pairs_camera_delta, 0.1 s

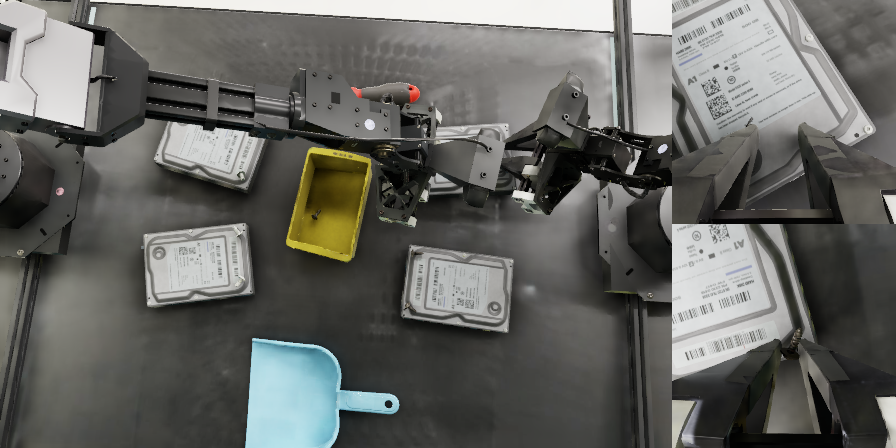R 121 -59 754, 35 19 92, -25 96 -11, 8. L 238 -101 764, -63 -16 76, 43 -89 17, 20. Camera 774, -1 -20 -98

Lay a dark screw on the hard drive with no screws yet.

R: position x=-1 y=-1 z=+1 rotation rx=+0.0 ry=+0.2 rz=+0.0 grip=-8 | L: position x=+1 y=+1 z=+1 rotation rx=-0.4 ry=+1.0 rz=-0.4 grip=+1
